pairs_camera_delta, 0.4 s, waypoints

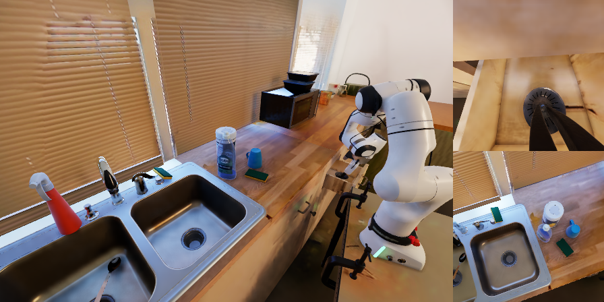R 756 166 1255, -22 71 66, 70 -36 62, 12. Camera 855, -1 -87 -49

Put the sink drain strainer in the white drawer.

position x=+7 y=+25 z=+10 rotation rx=-0.5 ry=+0.8 rz=-0.3 grip=-12
